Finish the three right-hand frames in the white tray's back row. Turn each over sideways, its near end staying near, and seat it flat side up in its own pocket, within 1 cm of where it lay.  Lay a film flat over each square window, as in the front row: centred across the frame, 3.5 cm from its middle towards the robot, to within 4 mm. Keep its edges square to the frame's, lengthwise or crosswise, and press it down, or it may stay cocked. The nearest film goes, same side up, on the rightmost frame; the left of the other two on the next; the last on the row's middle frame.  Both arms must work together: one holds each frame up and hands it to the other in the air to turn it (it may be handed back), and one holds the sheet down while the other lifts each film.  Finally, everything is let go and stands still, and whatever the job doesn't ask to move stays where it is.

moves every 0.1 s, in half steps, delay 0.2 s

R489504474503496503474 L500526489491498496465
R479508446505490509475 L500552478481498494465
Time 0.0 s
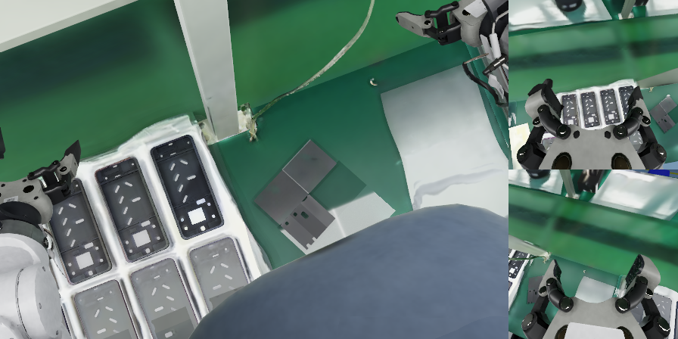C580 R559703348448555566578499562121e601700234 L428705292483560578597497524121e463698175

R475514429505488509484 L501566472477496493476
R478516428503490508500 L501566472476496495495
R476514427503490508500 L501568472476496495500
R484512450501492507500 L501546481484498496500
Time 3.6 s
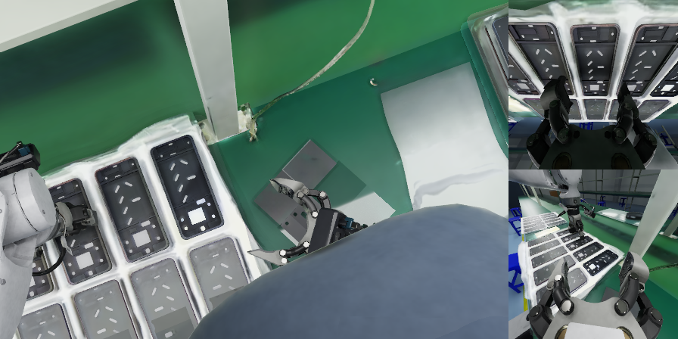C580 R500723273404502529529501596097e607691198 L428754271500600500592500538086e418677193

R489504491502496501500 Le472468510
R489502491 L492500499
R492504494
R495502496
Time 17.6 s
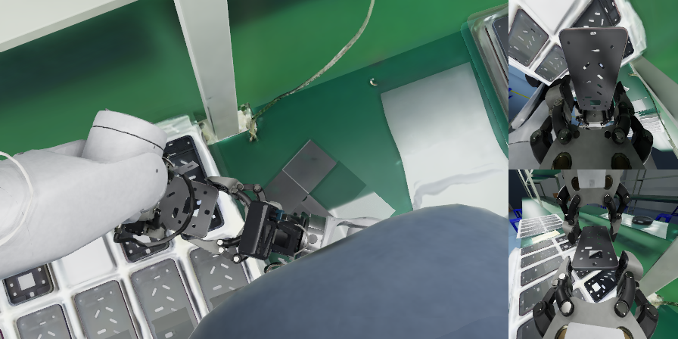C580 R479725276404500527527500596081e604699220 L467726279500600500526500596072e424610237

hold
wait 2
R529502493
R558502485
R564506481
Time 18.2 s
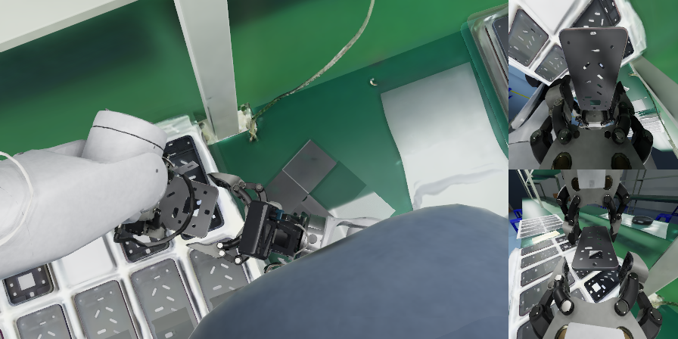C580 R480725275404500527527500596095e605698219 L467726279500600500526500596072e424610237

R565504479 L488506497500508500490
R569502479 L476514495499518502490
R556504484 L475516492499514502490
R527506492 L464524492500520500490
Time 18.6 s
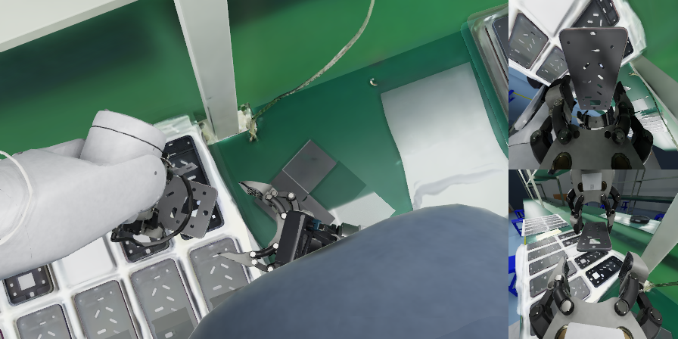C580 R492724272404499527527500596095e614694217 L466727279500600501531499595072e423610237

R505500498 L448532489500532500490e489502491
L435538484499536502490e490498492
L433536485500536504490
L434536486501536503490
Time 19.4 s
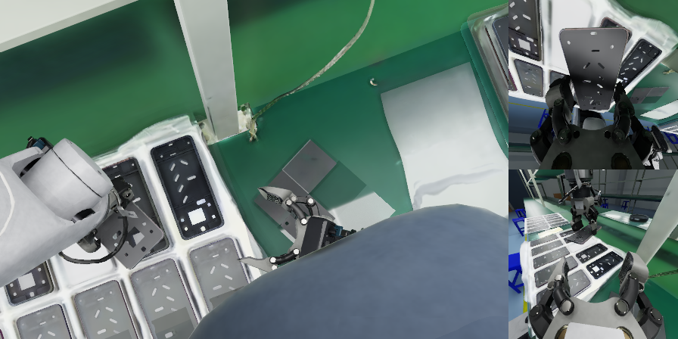C580 R497725271404500527527500596095e618691216 L446739275499600502571499570072e419613234

L433536485500536504490
L440542484498534504490
L445546486499532502490
L463558489499518502490
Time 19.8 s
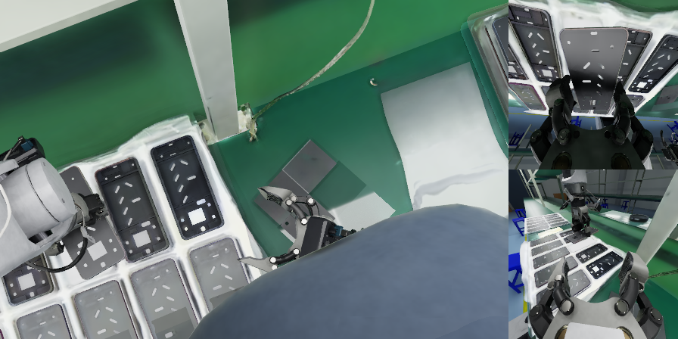C580 R497725271404500527527500596095e619691216 L434747272499600503588499548072e419615234

L482566492
L497560497
L498546499
L499530502
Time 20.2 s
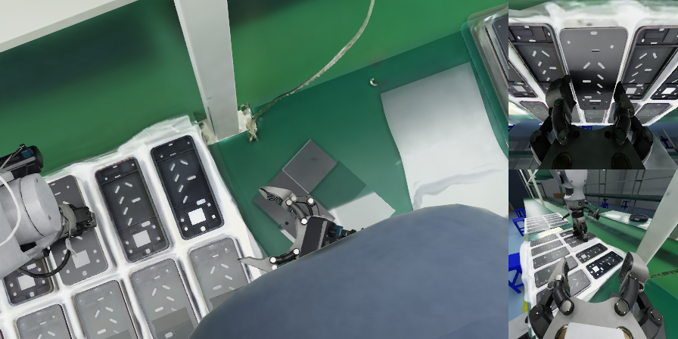C580 R497725271404500527527500596095e619691216 L428758270499600503592500539072e420622236

L500522500
L499514502
L499508502
L501504503500500500515
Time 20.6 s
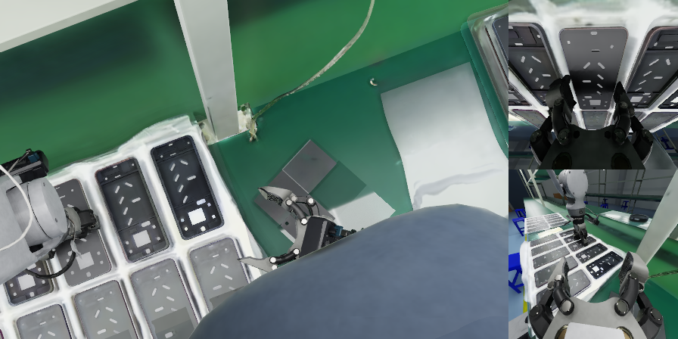C580 R497725271404500527527500596095e619691216 L428764270499600502592500539072e421628237

L501502503500500500515e493506495
L499500502500500500513e494504493
hold
hold
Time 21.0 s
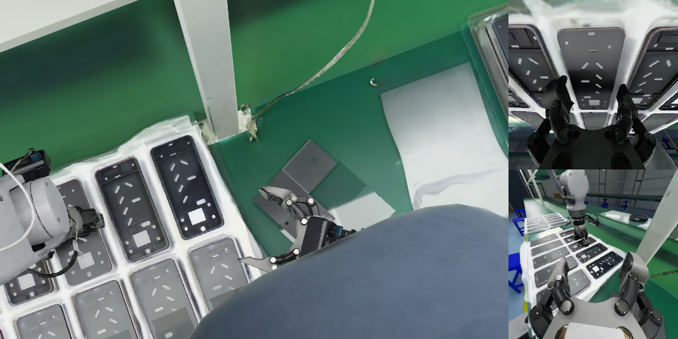C580 R497725271404500527527500596095e619691216 L429764271499600502592500538084e421629237

hold
hold
L504474502
L507446503
L534452516
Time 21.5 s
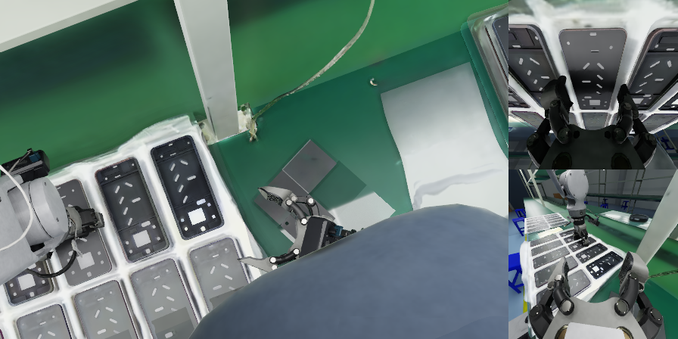C580 R497725271404500527527500596095e619691216 L428764271499600502592500539085e420629237

L557474524
L572488525499502497500
L551492519
L541494515
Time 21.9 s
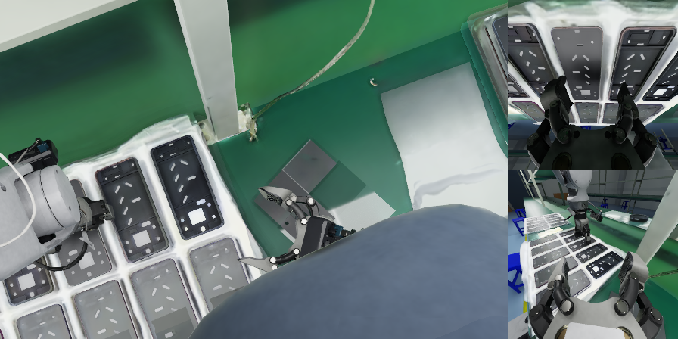C580 R497725271404500527527500596095e619691216 L435757273499600502592500539085e421623237

L536496513497500501500
L538498513
L530498512e505510504
L525498508e502510501
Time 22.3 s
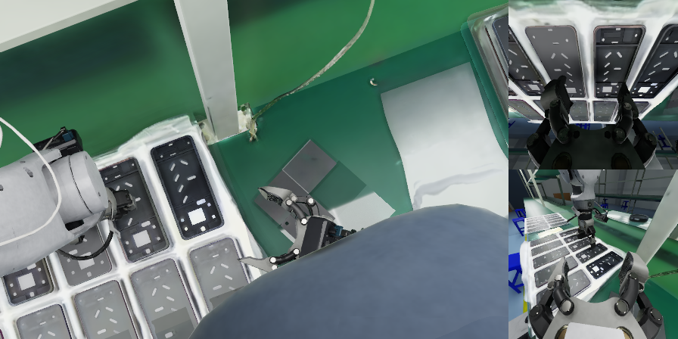C580 R497725271404500527527500596095e619691216 L444755277499600501592501539085e425623240

L521498507
L515500506
L515500506
L515498506498500499500
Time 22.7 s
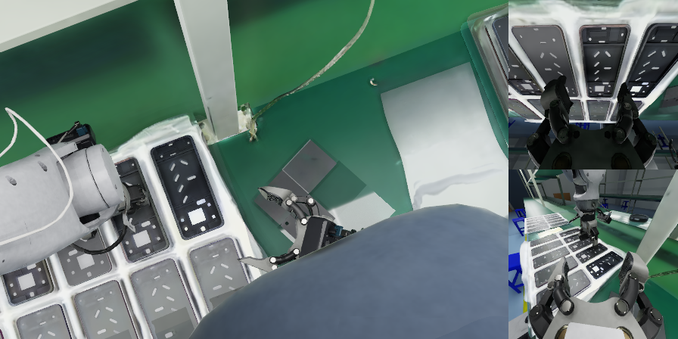C580 R497725271404500527527500596095e619691216 L448755278499600501592501539085e426625241

L515498506
L511500505
L506500500
hold
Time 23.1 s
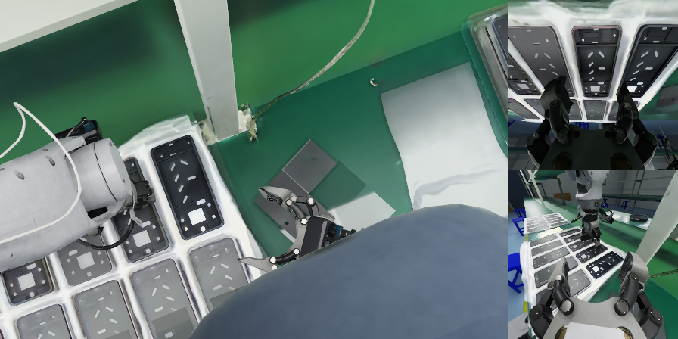C580 R497725271404500527527500596095e619691216 L450755279499600500592501539085e427625242

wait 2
L503516499
L504528500
L503530497
L503524499
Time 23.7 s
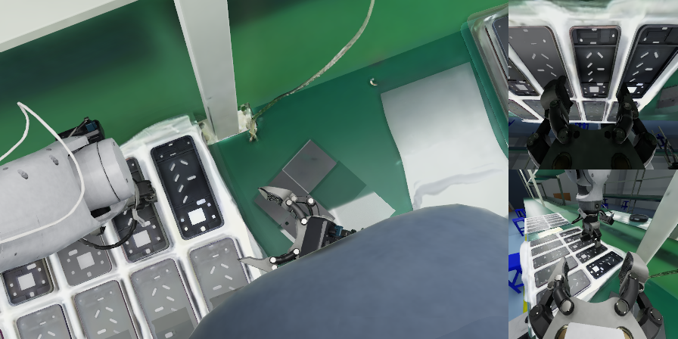C580 R497725271404500527527500596095e619691216 L451757279499600500592501539085e428626243

L500520500
L500518500
L500516500
L500510500
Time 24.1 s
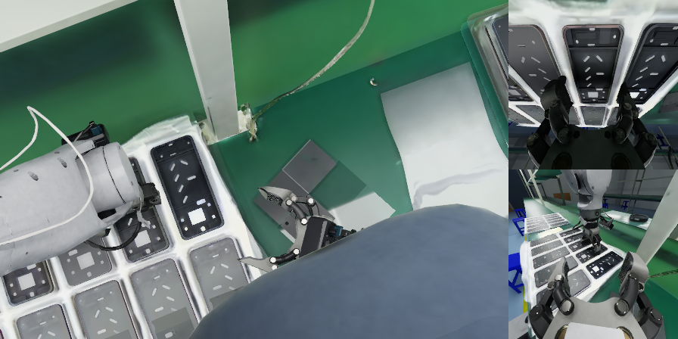C580 R497725271404500527527500596095e619691216 L452761279499600500592501539085e429630243

L498510499
L498512499
L500510500
L500508500
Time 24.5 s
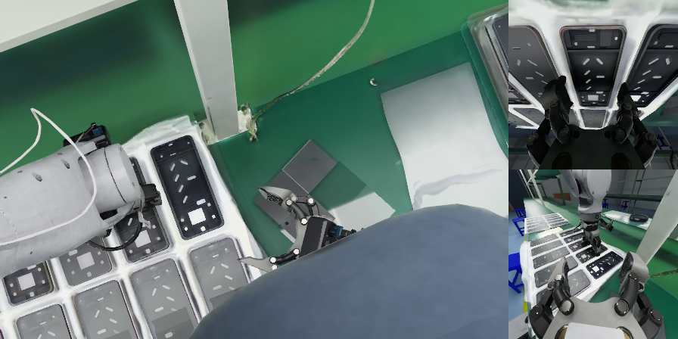C580 R497725271404500527527500596095e619691216 L452763279499600500592501539085e430632244

L500504500501502498460
L500502500501502498460
L498500499500500500460
L496500498500500500460
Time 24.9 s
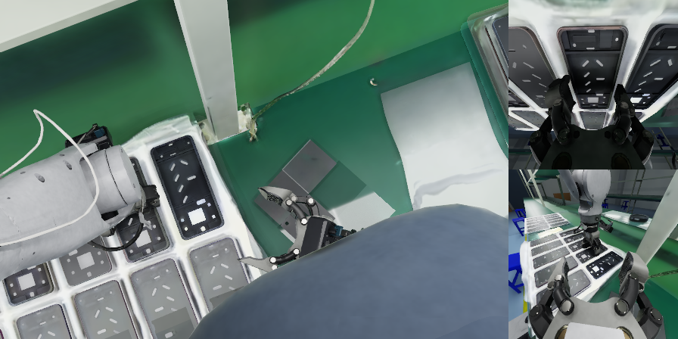C580 R497725271404500527527500596095e619691216 L452764279500600500592500538073e430633244

L498500499500500500460
L498500499500500500460
hold
hold
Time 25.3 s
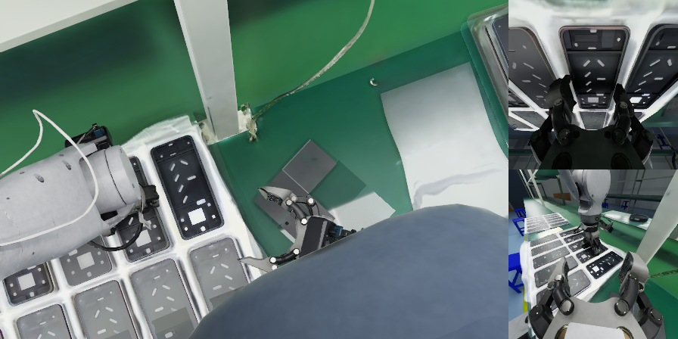C580 R497725271404500527527500596095e619691216 L452764279500600500592500538071e430633243

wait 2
L499488497
L501474498
L506456502500492500490
L513448505500482500490
L521446507503472499490
L528446505503466499490
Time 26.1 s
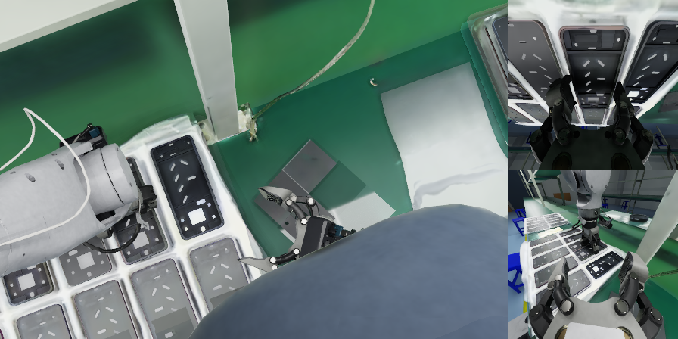C580 R497725271404500527527500596095e619691216 L452759278499600499591501542071e428629242

L532448502501462498490
L533448505501462498490
L531448504501464498490
L531448504501464498490
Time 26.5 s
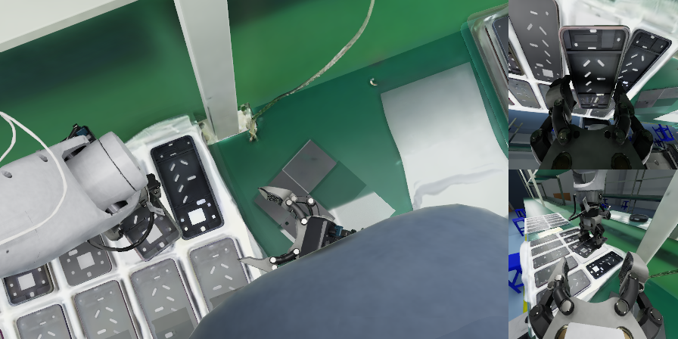C580 R497725271404500527527500596095e619691216 L456749279499600500577501564071e424624239

L531448504501462498490
L531448504501464498490e508458501
L529448503501464498490e517448507
L524446504502464501490
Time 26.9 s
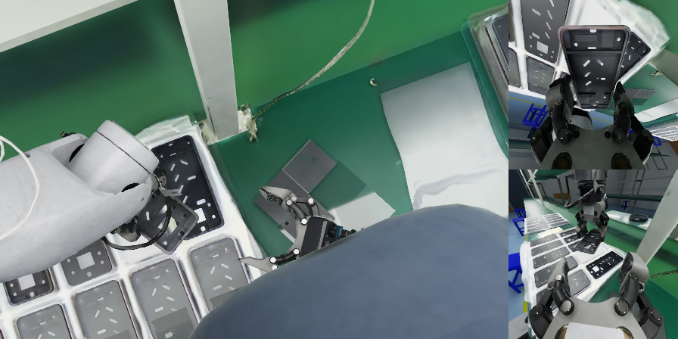C580 R497725271404500527527500596095e619691216 L460740279499600499559501581071e421622237

R475500507 L525448502502464501490
R452500512 L527450503500466500490
R459498511 L518468503500480500490
R463498511 L509486504
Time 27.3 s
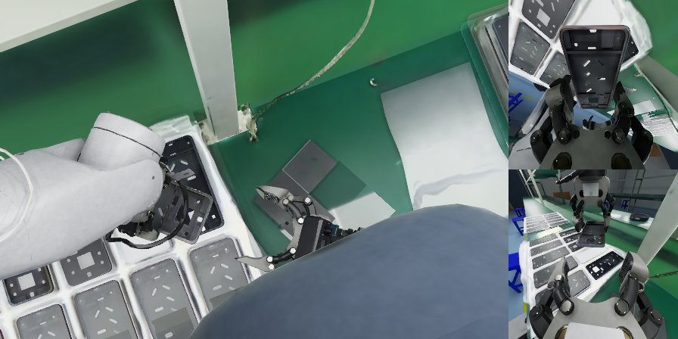C580 R494725271404501527527500596095e617692216 L465729278500600499532501595071e423613237

R463502511 L504496502e511486505
R461496510 L504498502e511486505
R468498509
R474498506
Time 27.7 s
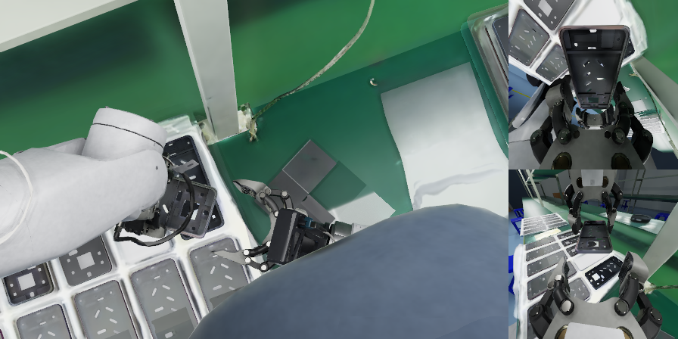C580 R488725273404501527527500596095e611696218 L467726279500600499526501597071e424610237

R483500504
R486500503
R486502503
R483500504
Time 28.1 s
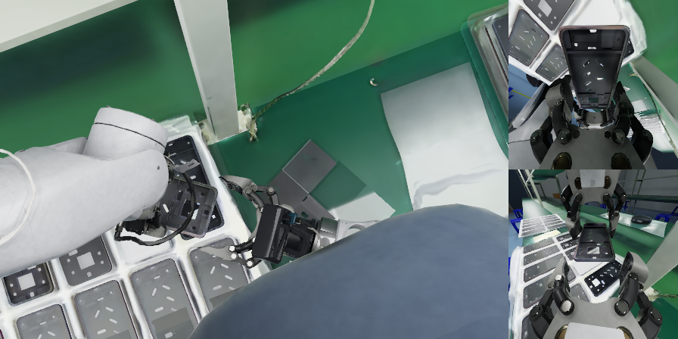C580 R483725275404500527527500596095e607698219 L467726279500600499526501596071e425610238

R485500505
R488500504 Le509488504
R490500502 Le509488504
R491500501
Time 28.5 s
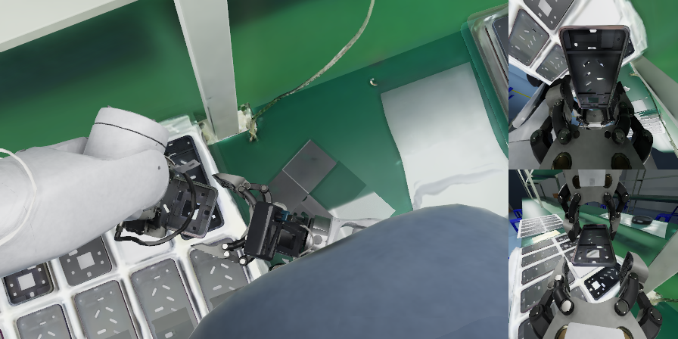C580 R480725275404500527527500596095e605698219 L467726279500600499526501596071e425609238

R494500500500500500460
R496500500500500500460
R497500501500500500460
R499500502500500500460
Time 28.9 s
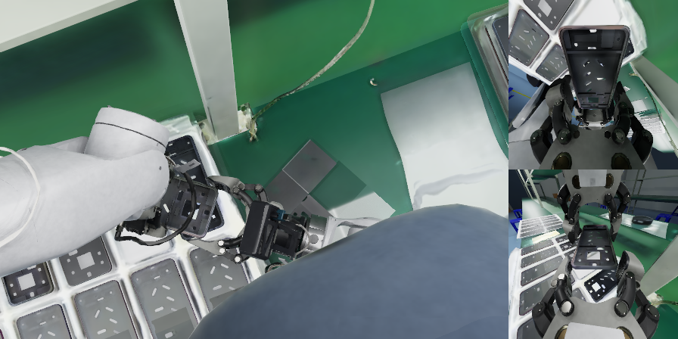C580 R479725275404500527527500596082e604699220 L467726279499600499527501596071e426608238

R499500502500500500460
R497500501500500500460
L501500498500500500530
L503500499500500500530
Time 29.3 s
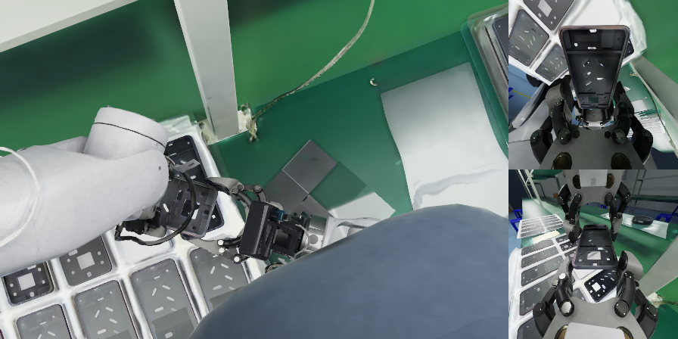C580 R479725275404500527527500596081e604699220 L467726279500600499526501596071e426608238

L503500499500500500526
L500500500500500500507
hold
hold
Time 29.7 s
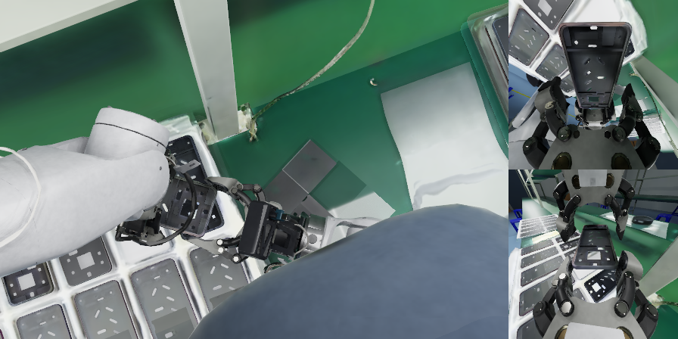C580 R479725276404500527527500596081e604699219 L467726279500600499526501596100e426608238

hold
R500500500458500513490
R500500500414500525490
R502502501398500527490
R503500499398500527490
R502498501399502530490
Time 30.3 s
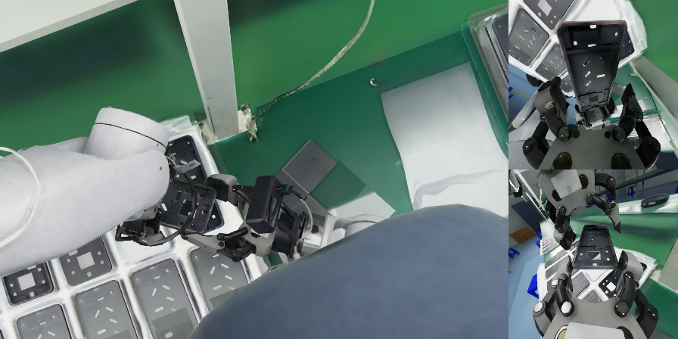C580 R479725276403500526524541588081e601699216 L467726279500600499526501596100e426608238

R500498500399502530490
R500500500400500528490
R501500498400500528490
R501500498398500527490e467496465
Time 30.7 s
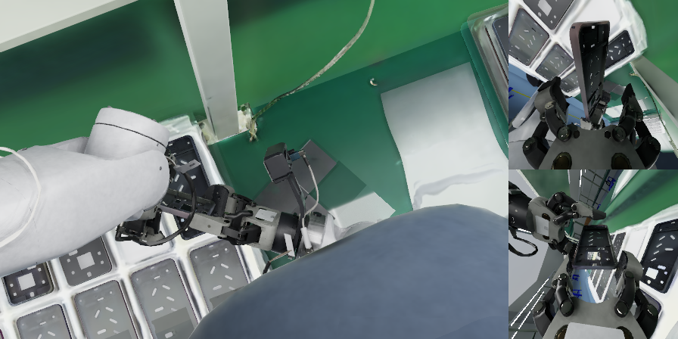C580 R479725276404500526509594534081e596699210 L467726279500600499526501596100e426608238

R501500498397500529490e461494462 Le507490503
R501496503399504530490 Le507490503
R502500501400502528490
R502500501399500530490
